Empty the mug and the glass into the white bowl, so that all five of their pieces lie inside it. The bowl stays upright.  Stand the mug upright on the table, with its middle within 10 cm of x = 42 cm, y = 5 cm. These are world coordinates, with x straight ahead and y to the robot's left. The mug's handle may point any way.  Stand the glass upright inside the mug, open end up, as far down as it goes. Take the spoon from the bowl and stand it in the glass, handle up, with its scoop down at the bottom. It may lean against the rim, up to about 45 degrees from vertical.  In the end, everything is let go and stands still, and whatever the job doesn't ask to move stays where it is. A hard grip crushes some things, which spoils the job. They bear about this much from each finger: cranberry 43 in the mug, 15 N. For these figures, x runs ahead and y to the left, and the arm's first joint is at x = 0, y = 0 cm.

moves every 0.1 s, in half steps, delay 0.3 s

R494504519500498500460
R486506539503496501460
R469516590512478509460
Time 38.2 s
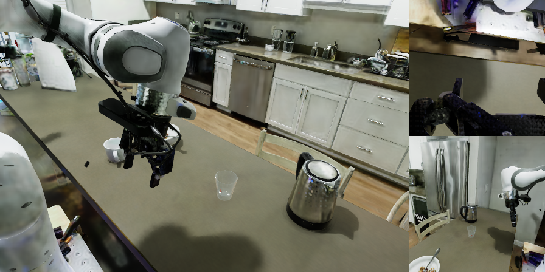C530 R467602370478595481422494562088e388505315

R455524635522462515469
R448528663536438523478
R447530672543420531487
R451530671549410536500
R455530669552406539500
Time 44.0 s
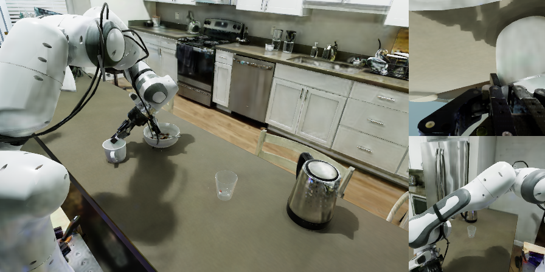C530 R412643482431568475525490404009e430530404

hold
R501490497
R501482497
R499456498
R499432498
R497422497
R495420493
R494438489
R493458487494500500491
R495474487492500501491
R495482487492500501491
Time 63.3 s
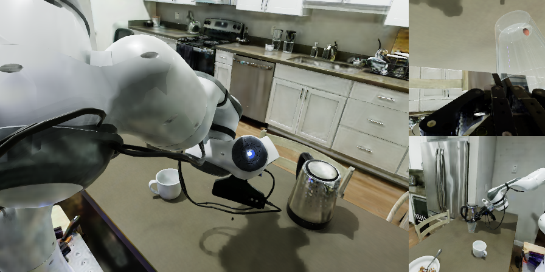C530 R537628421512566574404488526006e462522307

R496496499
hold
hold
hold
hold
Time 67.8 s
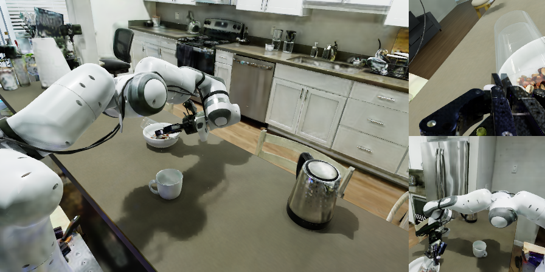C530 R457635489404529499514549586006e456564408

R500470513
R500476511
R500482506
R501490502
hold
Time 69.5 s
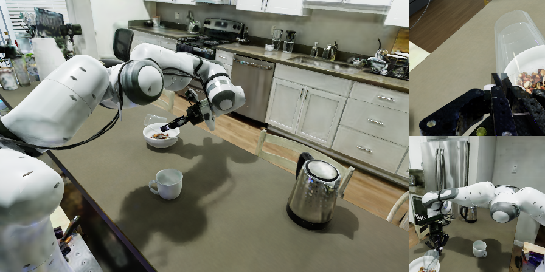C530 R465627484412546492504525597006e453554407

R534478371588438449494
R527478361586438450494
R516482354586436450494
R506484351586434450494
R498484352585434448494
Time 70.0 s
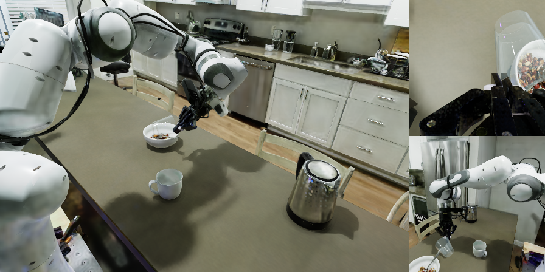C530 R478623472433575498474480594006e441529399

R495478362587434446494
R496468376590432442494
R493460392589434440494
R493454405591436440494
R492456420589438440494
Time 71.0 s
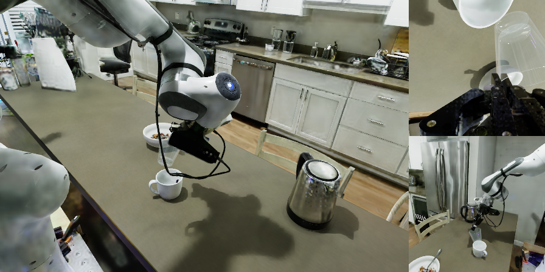C530 R488614433468576557408461500006e427498341

R505520490514486480494
R505514502507488483494
R508508506503490484494
R513506506502492487494
R516504503502494487494
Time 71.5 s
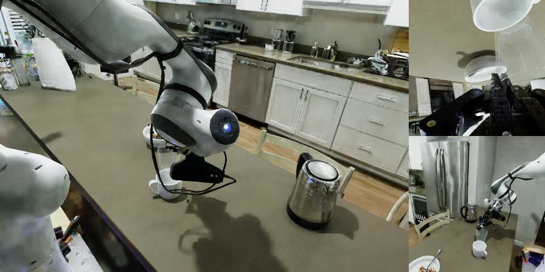C530 R487615425470564571405478480006e427498331

R517504500502494487494
R517504500500494489494
R515504501499498492494
R513502502498498494494
R507502502
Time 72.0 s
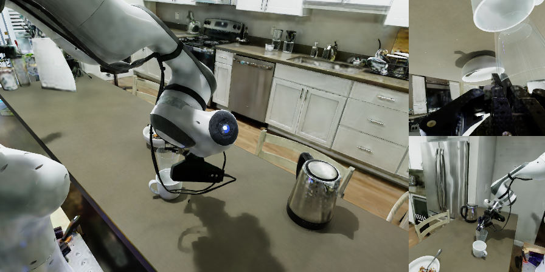C530 R487616425470564571405481476006e427498332

hold
hold
hold
hold
hold
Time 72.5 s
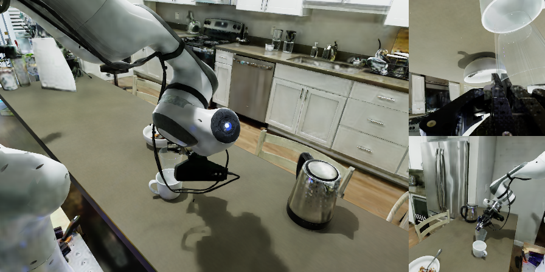C530 R488616426471565570404484475006e427498333

R494516502
R489532504
R487566505
R486594503
R489604500
R492602496
R497580497
R503558501
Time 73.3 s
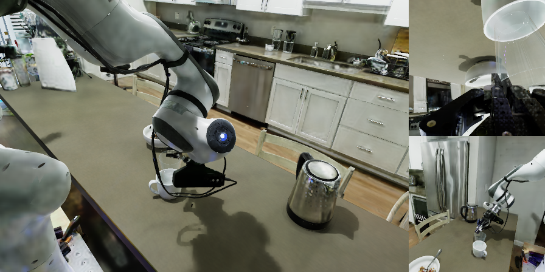C530 R488621427472564571404485476006e429498339

R506534504
R505518507
R501506508
R498500507
R495500504
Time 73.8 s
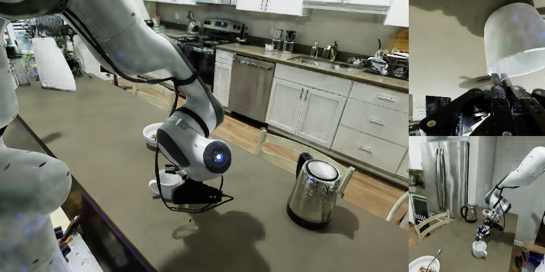C530 R487636425472566569404484476006e433501358

R493500505
R493500505
R494500502
hold
hold
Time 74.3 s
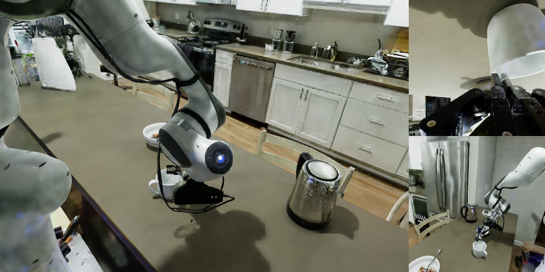C530 R487637426472566570404485476006e433501360

hold
hold
hold
hold
hold
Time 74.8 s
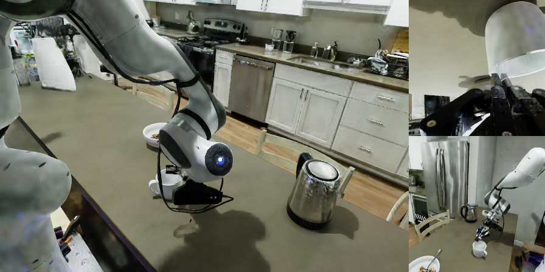C530 R487637426471565570404484475006e433502361

R500500500500500500528
R500500500500500500528
R500500500500500500526
R500500500500500500517
R500500500500500500509
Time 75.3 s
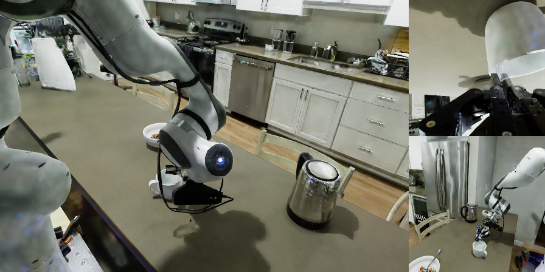C530 R487637426471565570404484475012e433502360

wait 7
R506484492
R508468482
R512442504493512511500
R512418528485522524500
R507422550473542544500
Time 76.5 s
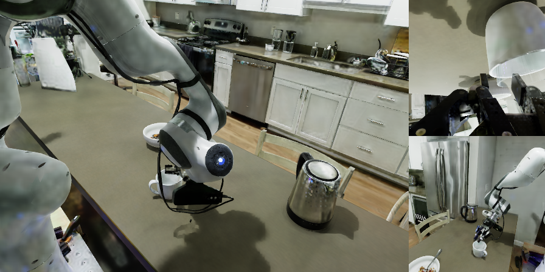C530 R487637426471565570404484475034e433501360

R502436565464554560500
R493458568457562569500
R489478565450566573500
R493490562446566575512
R496498561445568577512
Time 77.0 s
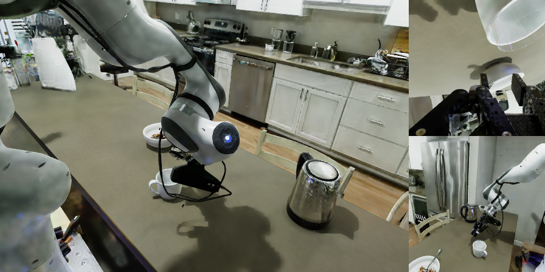C530 R490626433470565569408461497034e431500353

R501504561445568577509
R499506562445568577500
R499508562443566578500
R498508565443566578500
R498508566444566580500
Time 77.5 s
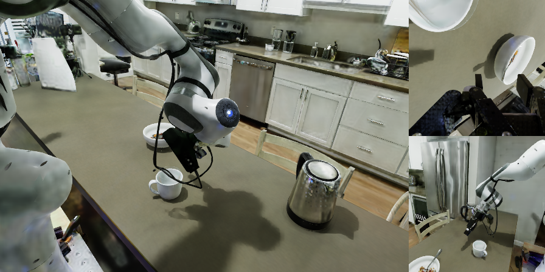C530 R487622446465568565445429544046e430501359

R498510566445568579500
R499510568445568579500
R500510570445570579500
R498512573445570579500
R498512573447570578500
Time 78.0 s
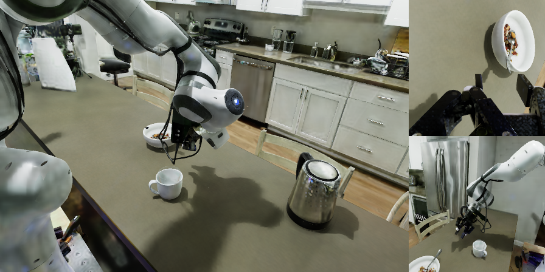C530 R486622457456567560506435576046e431505370

R497516573450568575500
R494520572452564573500
R493526562462548554500
R489528553474534539500
R493520534483520523500
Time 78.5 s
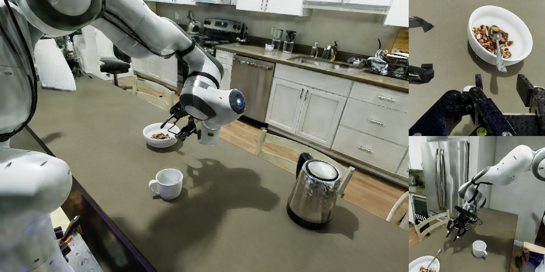C530 R484623470450562561561475575046e433510381

R499510520488512515500
R503498509493508509500
R504490505494506506500
R501488504496506506500
R499490504496506506500
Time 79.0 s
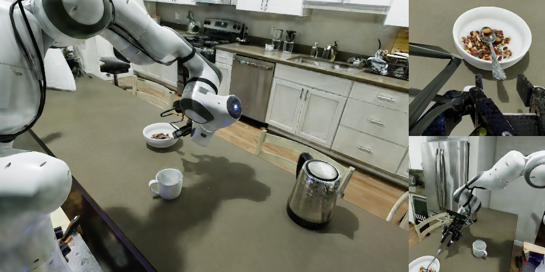C530 R482628478448560561575496567046e434515388

R499492503496504506500
R498494501
R497496499
R497498497
R499498496
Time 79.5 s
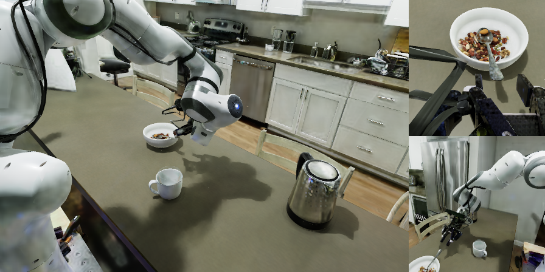C530 R482628478449560561576499565046e434515388

R499498496
R499498496
R499498496
R499498496
R499498496
R499498496
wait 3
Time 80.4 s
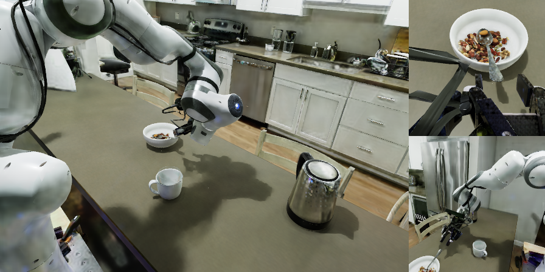C530 R482627479448560561577501564046e434515388

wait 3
R494512508500498500500
R492522518500494500500
R482544534501492502500
R476564547500490500500
R480572550502492499500
R485574548502494499500
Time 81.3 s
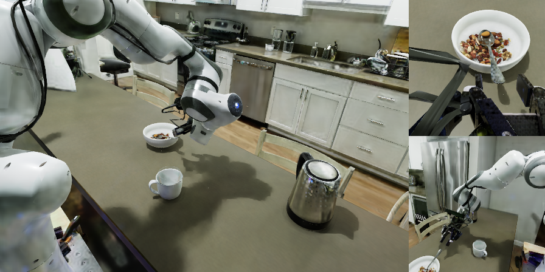C530 R482627479448560561576501565046e434515388

R495558540
R505544532505500496500
R511528526507500495500
R514518521507502495500
R515514518507502495500
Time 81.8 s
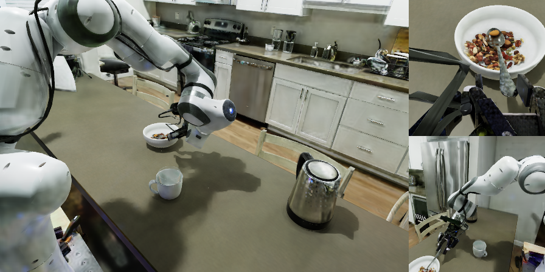C530 R475635484443560557573504569046e435520394

R512514517507502495500
R512514517507500495460
R511514517507500495460
R509516514505500496460
R508514510503500497467
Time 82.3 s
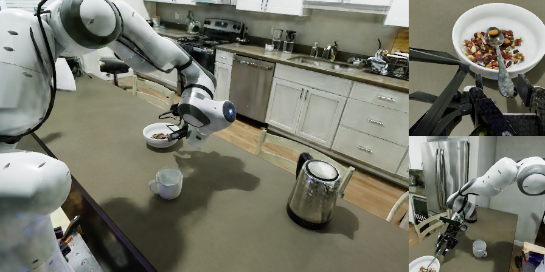C530 R475637485443560557573504569044e435522395

R506512506501500497476
R503508501499500498480
R502508499499500498480
R499508498499500498480
R499508498
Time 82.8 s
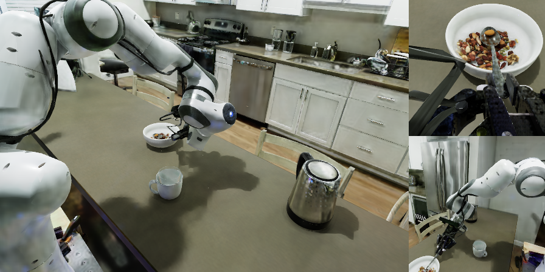C530 R477638487444559559573500569020e435523396

R499508498
R499508498
R499508498
R501504496
R502500495
R507484489
R512470485
R513442483489500493490
R514414480481500483490
R501370491463502469490
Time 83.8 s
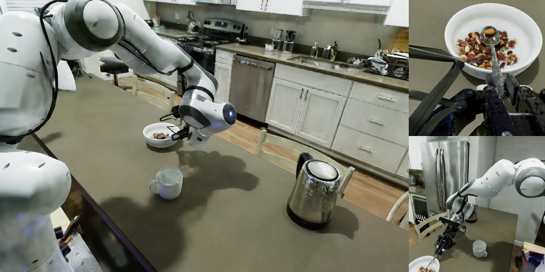C530 R477638487444559559573500569020e435523396

R483334506448502455490
R455314529441504447490
R438310546437504442490
R435338549441508443490
R444370546442510444490
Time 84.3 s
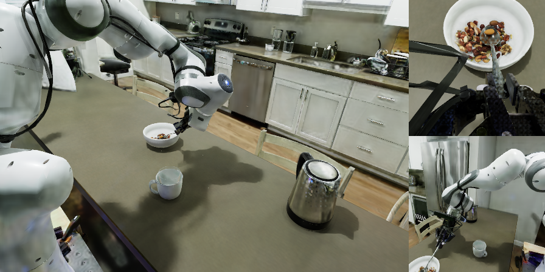C530 R480627487457579544571500570020e429517391

R468412530455510457490
R488440515463510469490
R514464497474512480490
R527476486481512488490
R529478479487510494490
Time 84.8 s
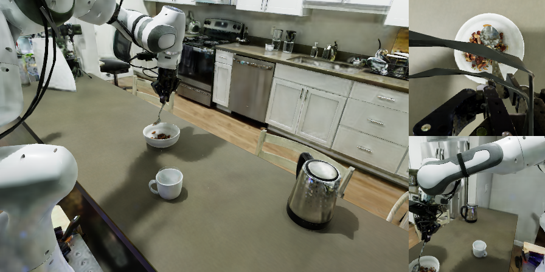C530 R464602499487598515570498572020e416511387

R524476477490508497490
R517474477493508498490
R513472476493508498490
R508476480496506499490
R502482487
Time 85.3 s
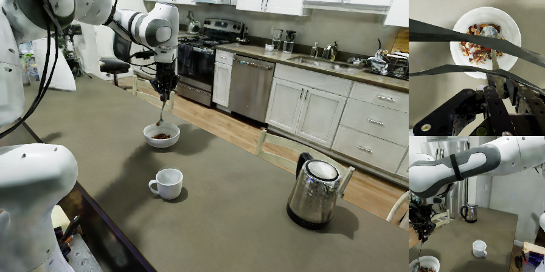C530 R466602500493599508571499571020e414514391

R495490491
R493494492
R492498494
R494500496
R496502495
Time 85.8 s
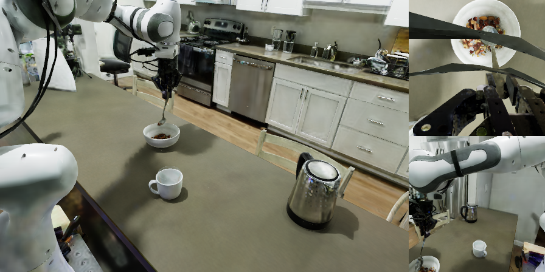C530 R468598498494600506573500568020e414514391

R498504494
R499504496
hold
hold
hold
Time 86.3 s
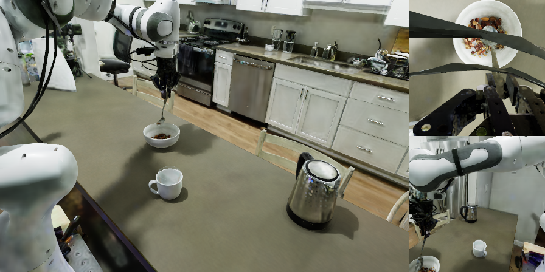C530 R467598498494600506573501568020e414513390

hold
R503500503
R503500503
R503502503
hold
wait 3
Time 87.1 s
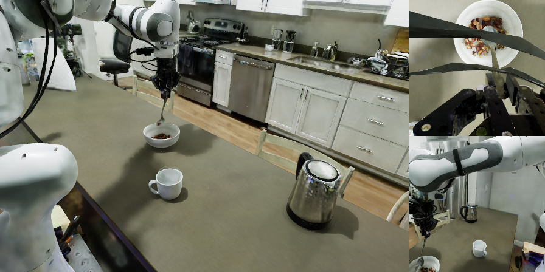C530 R467598498494600506573501568020e414513390

hold
R505490485499494498490
R512480468499488498490
R529468432499460498490
R543460402499436498490
R555460363500418500490
R558462337499408503490
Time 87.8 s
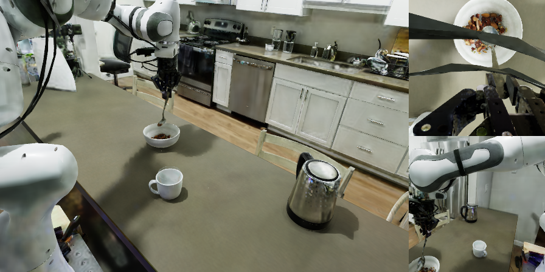C530 R468598497495600505572500570020e414513389

R553470315499402503490
R547478305499400504490
R535486302501400504490
R528494305503398503490
R517502322505404502490
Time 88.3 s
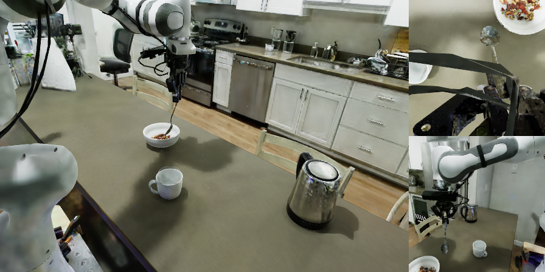C530 R482591471498600499525502597020e420503370

R510506337506408504490
R504508375506434504490
R503506408505458502490
R504502447504480501490
R507500472504490499490
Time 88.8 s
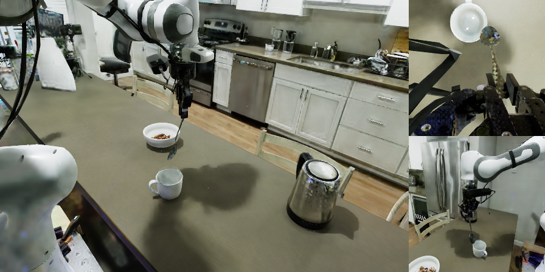C530 R488591437500600495465504594020e429498340

R510498488
R517498494
R520498495
R523498494
R521498493
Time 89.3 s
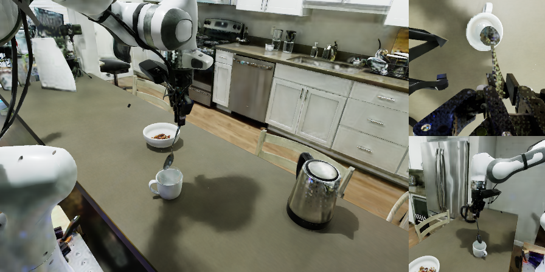C530 R486592429498600498452501588020e431500326

R518498496
R511500500
R508500504
R504498505
R503498503
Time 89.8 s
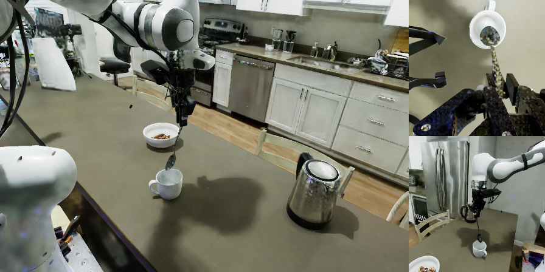C530 R488592427499600499452501588020e430500325

R501496502
hold
hold
hold
R497500497
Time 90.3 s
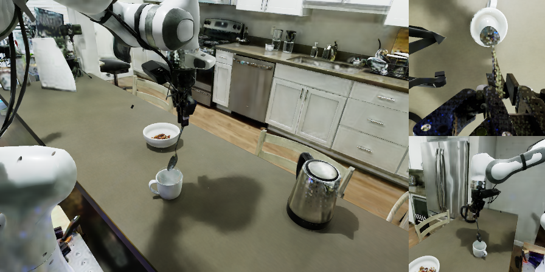C530 R489592428500600498452502588020e430499327

R497500497
R497500497
R495500498
R496516501498500505490
R495534504496500508490
R503568509492500513490
R512598517490500519490
R521608522490500519490
R528604526490500514490
R528580526491500505490
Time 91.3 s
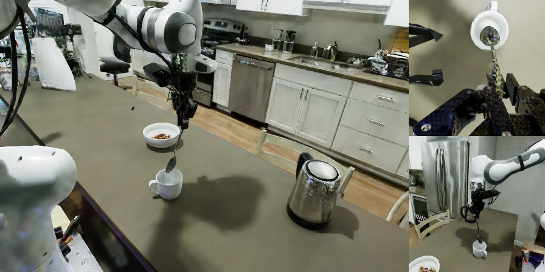C530 R489595427497600496452502588020e430499329

R523560524494500500490
R516538522
R511522517
R509510514
R507504513
